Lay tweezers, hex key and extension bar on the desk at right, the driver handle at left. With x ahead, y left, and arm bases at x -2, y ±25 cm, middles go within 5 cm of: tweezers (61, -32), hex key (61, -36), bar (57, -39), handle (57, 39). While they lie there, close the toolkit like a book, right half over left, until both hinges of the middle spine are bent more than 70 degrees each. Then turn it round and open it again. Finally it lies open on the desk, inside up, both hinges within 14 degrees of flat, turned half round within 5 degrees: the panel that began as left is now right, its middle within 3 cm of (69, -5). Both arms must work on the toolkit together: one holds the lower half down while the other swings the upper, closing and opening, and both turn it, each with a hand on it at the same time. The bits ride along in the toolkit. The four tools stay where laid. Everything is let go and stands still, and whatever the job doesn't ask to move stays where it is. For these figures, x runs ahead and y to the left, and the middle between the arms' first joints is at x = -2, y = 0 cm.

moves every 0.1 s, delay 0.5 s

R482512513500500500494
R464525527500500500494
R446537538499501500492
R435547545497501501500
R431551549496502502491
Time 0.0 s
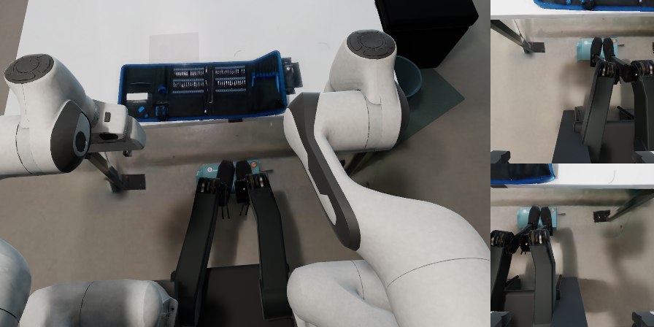C568 R547673337502600500600498507076e554602220 L423674325501600495600499506079e430602209

R432551551496502502500
R433549552496502502492
R433548552496502502495
R432547552496502503492
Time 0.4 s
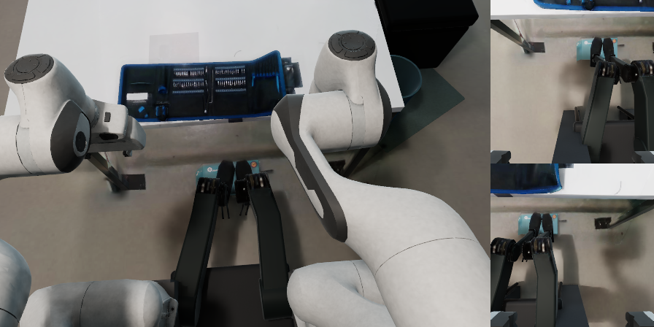C568 R535680345503600503600497508062e552598230 L423674325501600495600499506078e430602209

R433547552496502502500
R434548552497502501491
R435549552498502500500
R434549552498502500491
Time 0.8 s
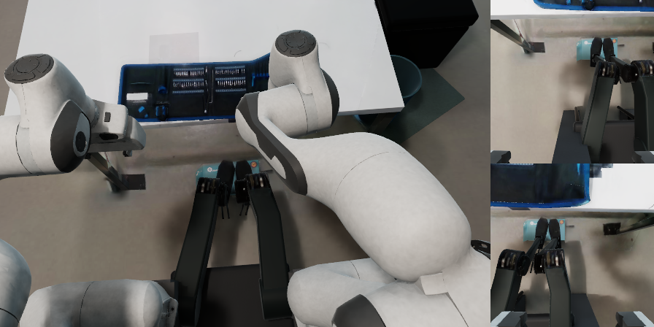C568 R516693359502600503600498508050e548595253 L423674325501600495600499506078e430602209

R434550552
R434549552498501500492
R434550553
R437550551499502500492
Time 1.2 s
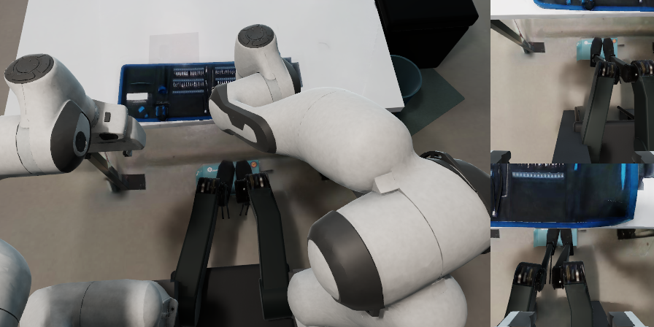C568 R498705372500600501600500507038e543598276 L423674325501600495600499506078e430602209

R441550549
R455551540
R468551532
R483550522500501497500
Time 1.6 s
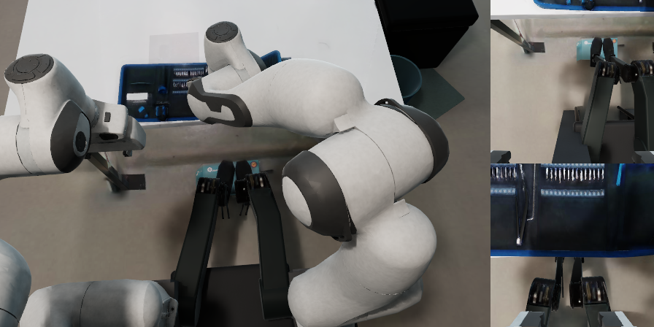C568 R480717385499600500600501506027e536608296 L423674325501600495600499506078e430602209

R492549515500501497500
R496535510
R497521507
R497510506
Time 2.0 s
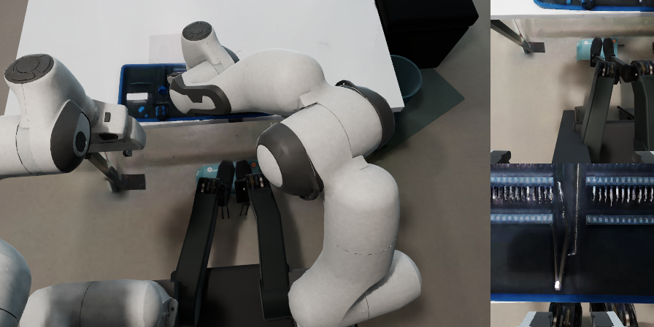C568 R467730395498600499600502506024e529620310 L423674325501600495600499506078e430602209

R497504505
R498503504
R498504503
R499505502
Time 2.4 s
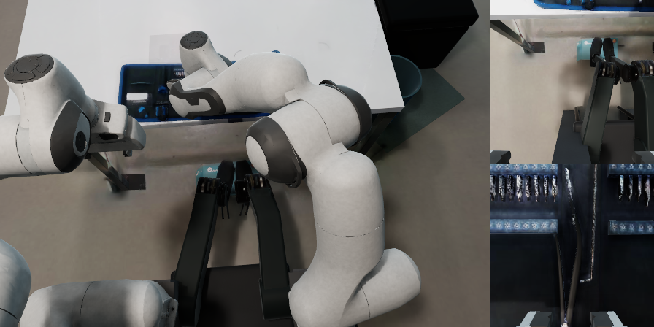C568 R466740397498600498600502506024e526627315 L423674325501600495600499506078e430602209

R499505501
R499504501
R500503501
hold
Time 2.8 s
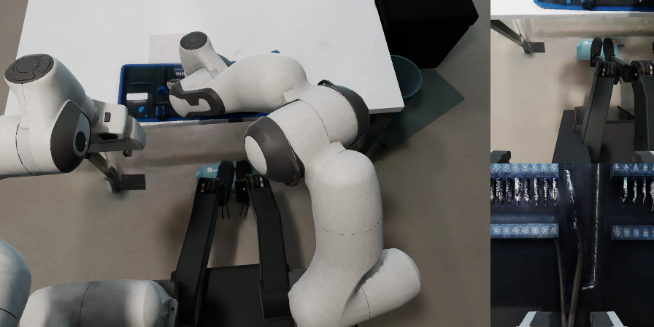C568 R466740397499600499600501505024e526628315 L423674325501600495600499506078e430602209

hold
hold
hold
hold
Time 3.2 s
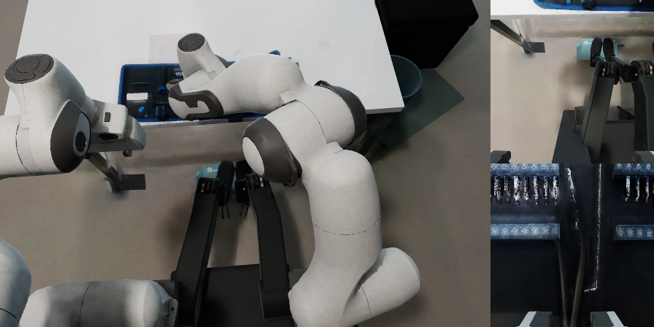C568 R465741398500600500600500505024e525628316 L423674325501600495600499506078e430602209

R500502499
R500506498
R499510498
R498513497
R498511498
R498507499
R499504500
hold
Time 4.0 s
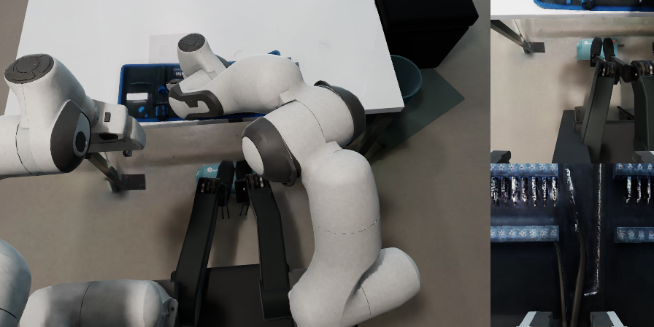C568 R465742398500600499600500505024e525629316 L423674325501600495600499506078e430602209

R499501500501500500495
R500501500501500500495
R500501500500500500493
R501501499500500500494
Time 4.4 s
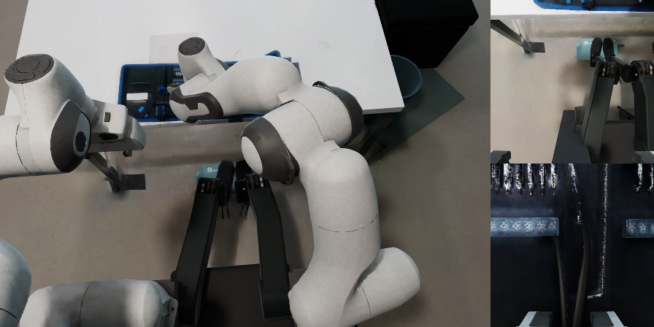C568 R465744397500600499600500505024e524630317 L423674325501600495600499506078e430602209

R500501499500500500493
R501501499500500500494
R501501499500500500495
R501501499500500500495
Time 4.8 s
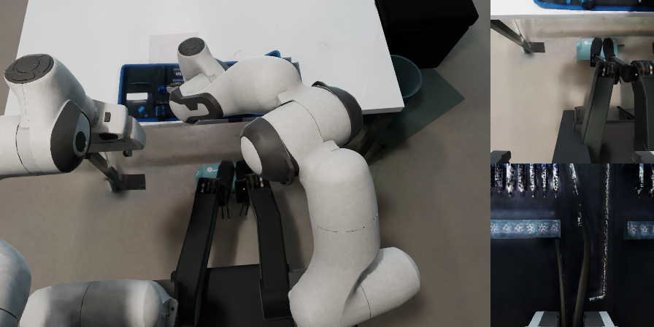C568 R465744397500600500600500505016e524630317 L423674325501600495600499506078e430602209

R501501499500500500506
hold
hold
hold
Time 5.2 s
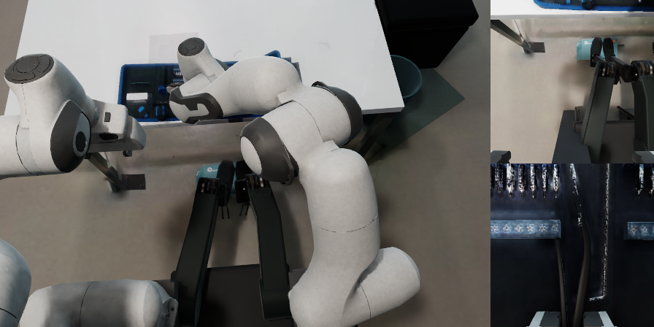C568 R465744397500600500600500505014e524630317 L423674325501600495600499506078e430602209

hold
hold
hold
hold
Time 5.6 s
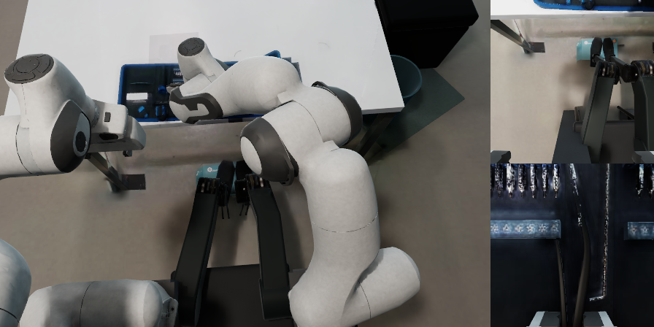C568 R464744398500600501600500505014e524629316 L423674325501600495600499506078e430602209

R501489499
R501476499
R505465499
R509455499
R532454498
R553457497
R576464495497499500500
R589469494497497501500
R593472492497497502500
R591473491497497503500
R588473490498497503500
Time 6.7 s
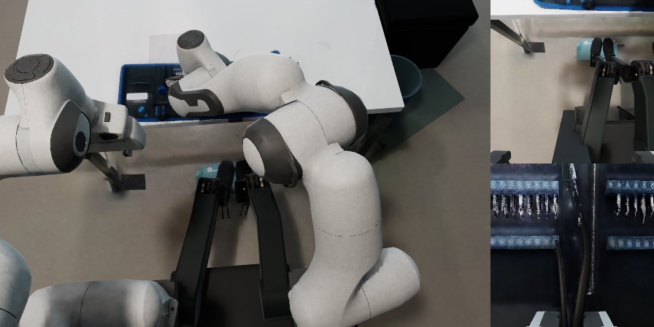C568 R471735400501600503600499504014e529624313 L423674325501600495600499506078e430602209

R585474490498497503500
R583478491499497503500
R581482492499497503500
R581490494499497504500
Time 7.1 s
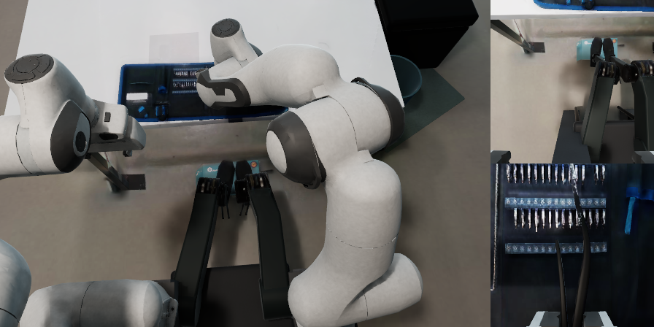C568 R496730402503600501600497505014e537617310 L423674325501600495600499506078e430602209

R580497496499498504500
R578503498499498504500
R576507499499498504500
R558515500500498504500
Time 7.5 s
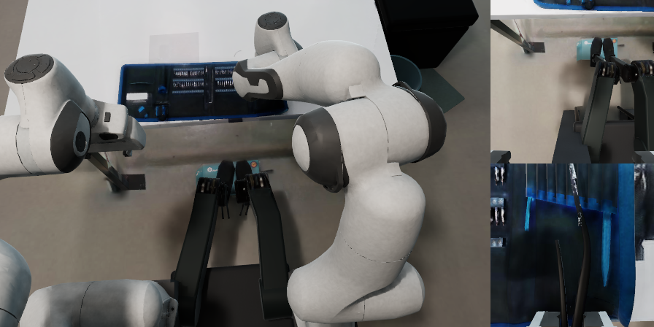C568 R527726402504600501600496506014e548612305 L423674325501600495600499506078e430602209

R541523501500498504500
R518533501500498505500
R503538501499498505500
R495531501499498504500
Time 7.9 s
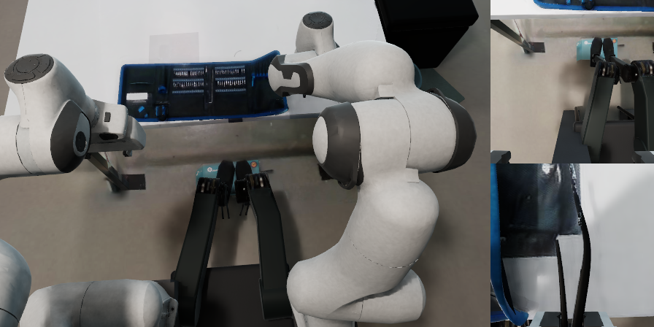C568 R550728402504600500600496507014e554611305 L423674325501600495600499506078e430602209

R495520502500498504500
R496510504500498503500
R497503505500498503500
R497498505500498503500
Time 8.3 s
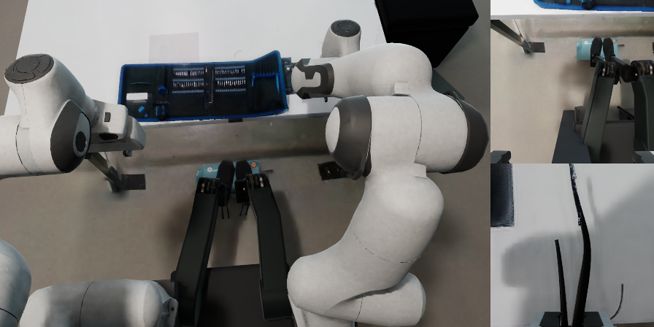C568 R562737402503600500600497507014e558614308 L423674325501600495600499506078e430602209

R497496506500498503500
R497496506500498503514
R497496506500498503514
R497496506500498503511
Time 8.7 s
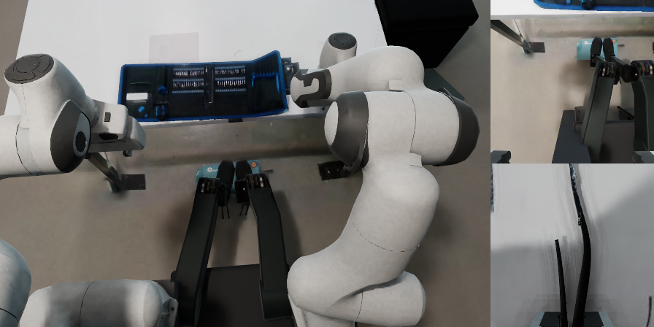C568 R561744401502600500600498507014e559617311 L423674325501600495600499506078e430602209

R497496506500498503500
R497496505
R498498503
R498499500
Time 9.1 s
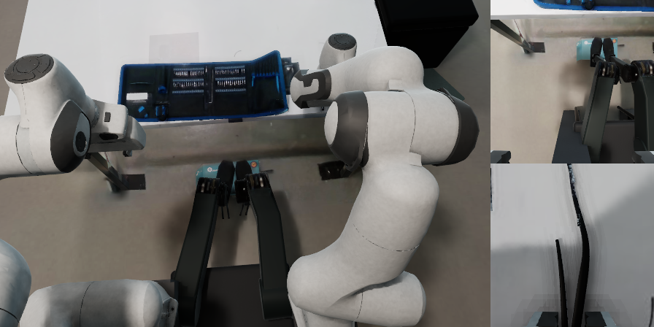C568 R561744401502600500600498507029e559617312 L423674325501600495600499506078e430602209

R498501499
R499501498
hold
hold
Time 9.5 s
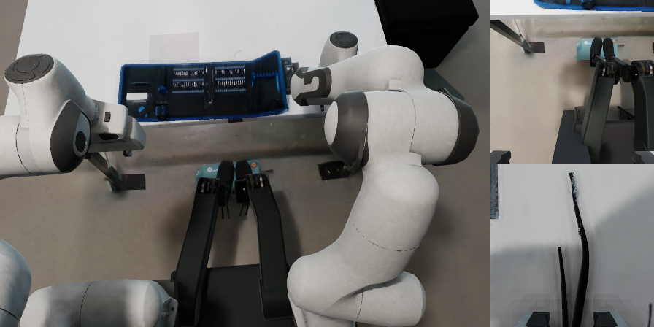C568 R561743402501600501600499508028e559617312 L423674325501600495600499506078e430602209

hold
hold
hold
hold
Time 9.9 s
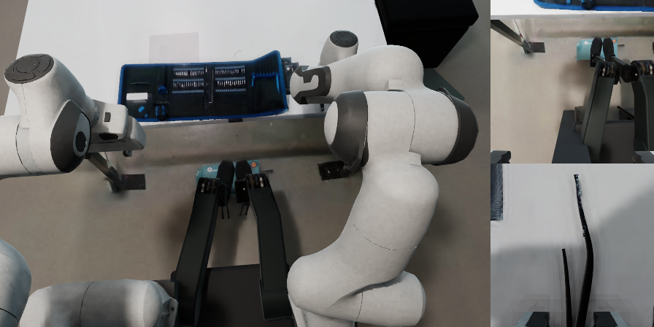C568 R560743402500600500600500509028e559618312 L423674325501600495600499506078e430602209

hold
hold
hold
R500483500
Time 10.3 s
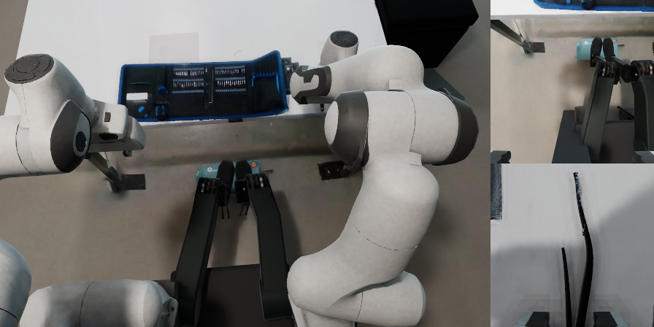C568 R560743402500600500600500508028e559618312 L423674325501600495600499506078e430602209

R500466500
R493454501
R486447500
R464453500
R446464501
R429476503
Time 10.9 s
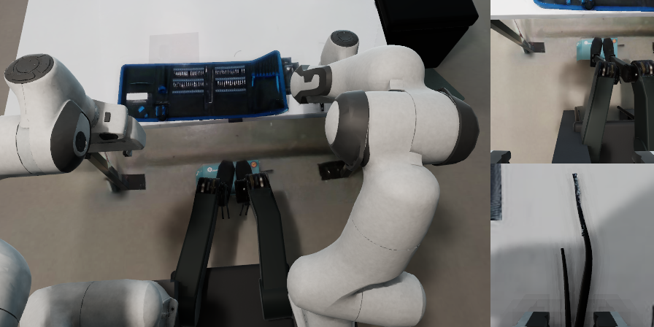C568 R560742403500600499600501509028e559617311 L423674325501600495600499506078e430602209

R419485506500503498500
R416491508500503498500
R418494511500503498500
R420500515500504498500
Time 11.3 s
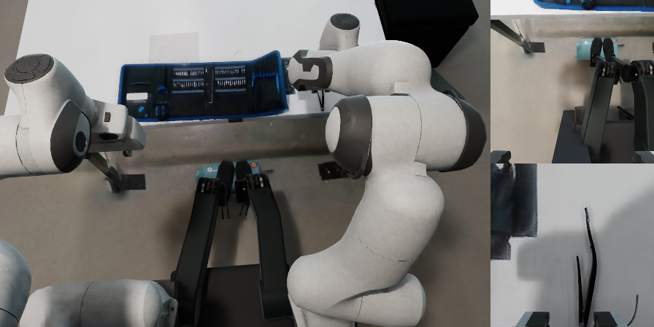C568 R551728405498600500599502511028e555613307 L423674325501600495600499506078e430602209

R422506518500504497500
R423511520501504497500
R422514522501504497500
R422514522501504496500
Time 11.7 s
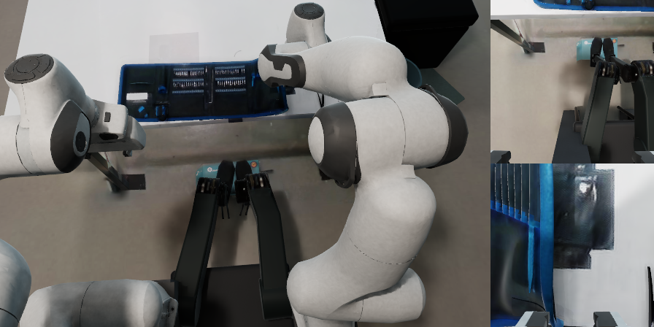C568 R527724406498600500599502511028e549613307 L423674325501600495600499506078e430602209

R422514523501504495500
R425514524502504495500
R427515524502503495500
R444522522502503495500
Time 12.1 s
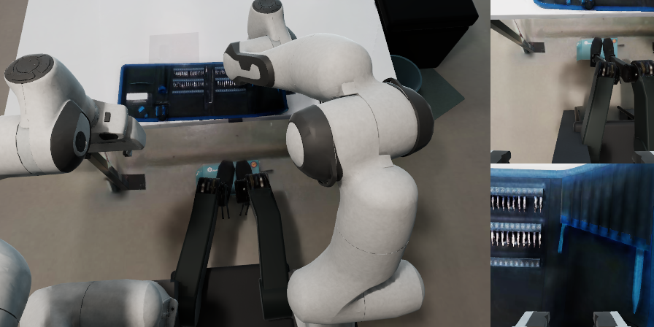C568 R503724410496600499600504509028e540618311 L423674325501600495600499506078e430602209

R460529520503503495500
R480537517503503495500
R493542515503503495500
R500531512504502495500
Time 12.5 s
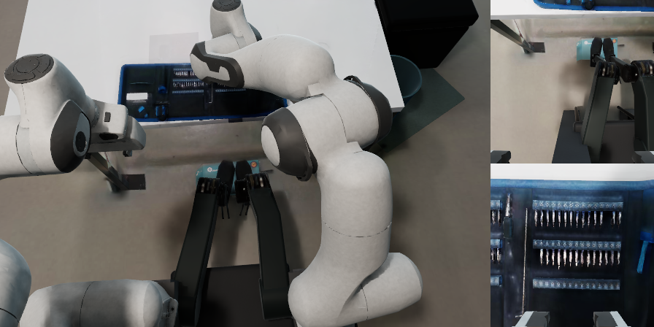C568 R479727414496600498600504507028e531628317 L423674325501600495600499506078e430602209

R501518511505502495500
R500505509506502495500
R499498508506502495500
R499496507506502495500
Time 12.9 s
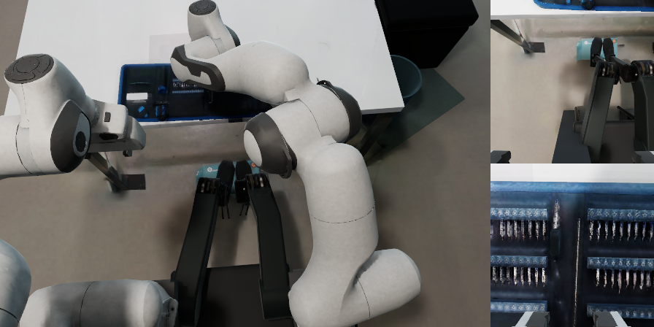C568 R468736416496600496600505506028e525638322 L423674325501600495600499506078e430602209

R499497506505501495500
R499499504504501496500
R499500502503501497500
hold
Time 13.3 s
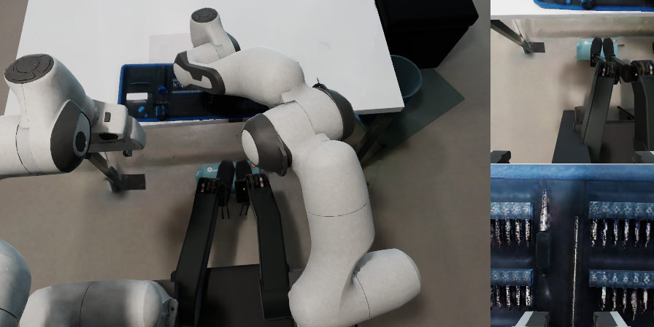C568 R469741418496600496600504506028e524642324 L423674325501600495600499506078e430602209

hold
R502501500
R502501500
hold
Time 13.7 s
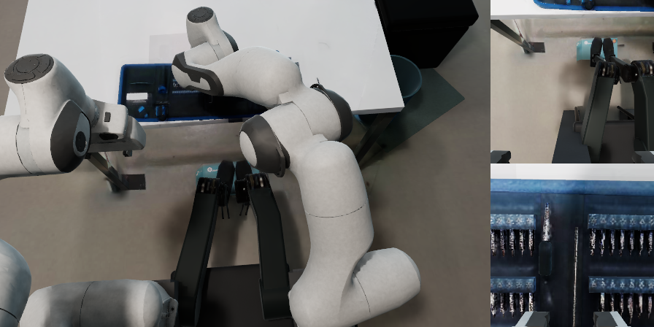C568 R468741419500600500600500505028e523642323 L423674325501600495600499506078e430602209

hold
hold
R500504498
R500507498
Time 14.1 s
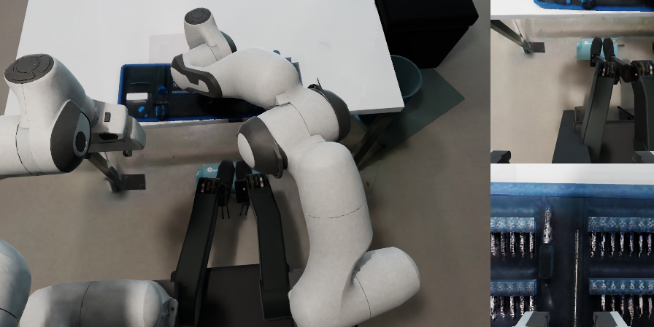C568 R469741419501600500600499504028e523643323 L423674325501600495600499506078e430602209

R500510498
R500512498
R500513498
R500513498
R500509498
R500505499
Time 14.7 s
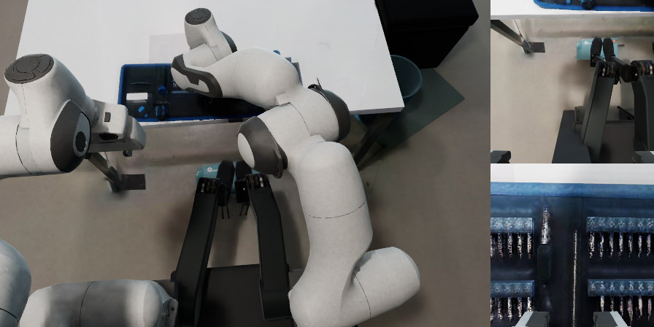C568 R469741419501600500600499504028e523643323 L423674325501600495600499506078e430602209

R500505499
R500505499
R500505499500500501495
R500505499500499501495
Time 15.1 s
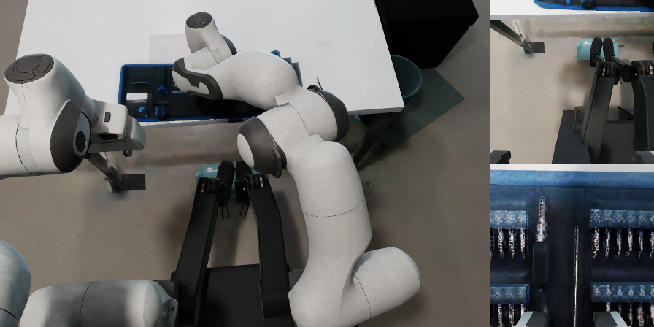C568 R468744419501600500600499504028e522644324 L423674325501600495600499506078e430602209

R501505498499500500493
R502505498499500500493
R501505498499500500495
R502505498499500500495
R502504498499500500495
R501504497499499500495
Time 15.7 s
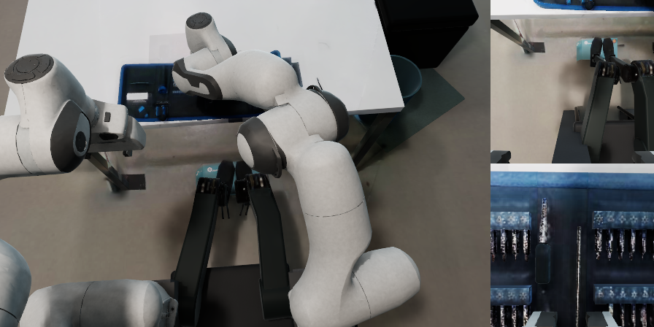C568 R468744419500600501600500504019e522644324 L423674325501600495600499506078e430602209

R502504497499499500495
R502504497499499500495
R502504497499499500495
R502504497499499500506
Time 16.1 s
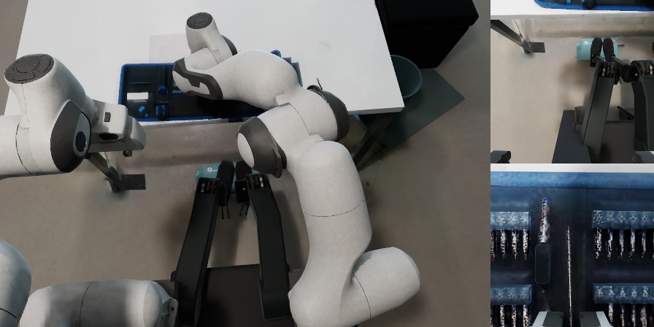C568 R468744419500600501600500504006e522644324 L423674325501600495600499506078e430602209

R502504497
R502504497
R502504497
R502504497
R502504497
R502504497
R502504497
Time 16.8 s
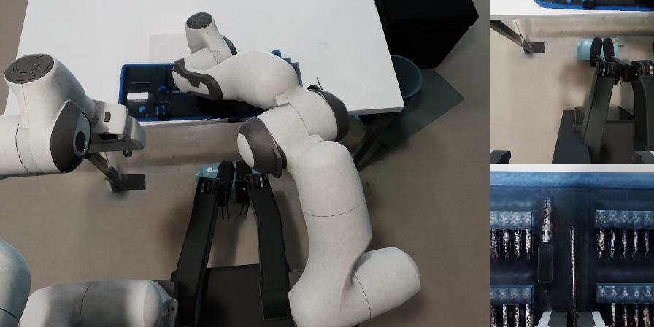C568 R468744419500600501600500504006e523644324 L423674325501600495600499506078e430602209

R502491497
R502479497
R507467497
R512456496
R536453492
R557454487
R579459482497497500500
R591464479498497500500
R594467477498497501500
R592469475499497502500
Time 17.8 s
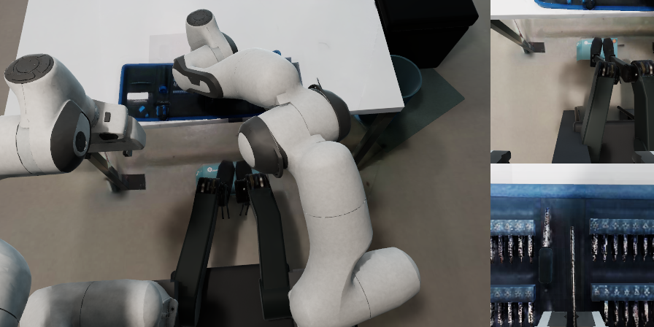C568 R472738420500600502600500504006e526639322 L423674325501600495600499506078e430602209

R589471475499497502500
R587472476499497503500
R585478480499498503500
R585484485500498504500
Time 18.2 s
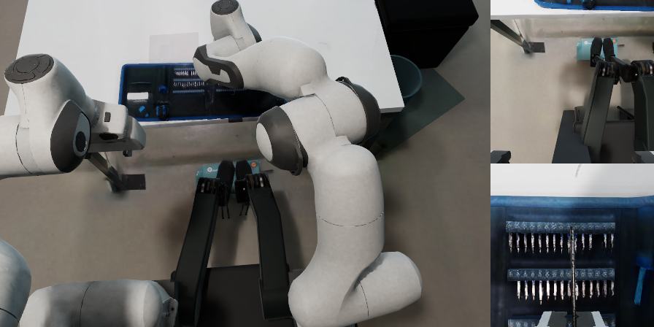C568 R498731419502600501600498505006e536628318 L423674325501600495600499506078e430602209

R584492491500499504500
R584498496500499504500
R582502499500499504500
R581503502500499504500
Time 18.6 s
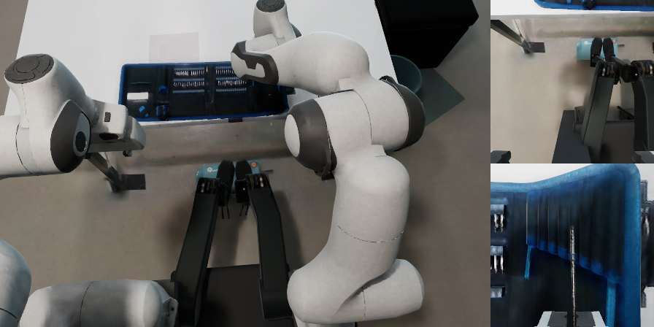C568 R526727415503600500600497507006e546620314 L423674325501600495600499506078e430602209

R565511504501499504500
R550518505501499504500
R525529506501499504500
R507536507500499503500
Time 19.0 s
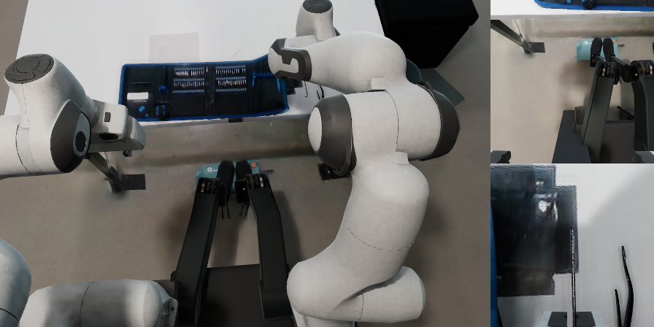C568 R551729414503600499600497507006e554617312 L423674325501600495600499506078e430602209

R497529508500499503500
R495519509501499503500
R496508510501499503500
R497500510
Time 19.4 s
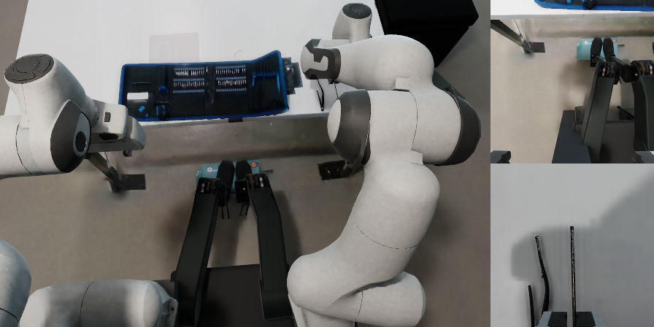C568 R571734413503600499600497507006e561620314 L423674325501600495600499506078e430602209

R497495510
R497493509
R497493509501499502515
R497493508501499502515
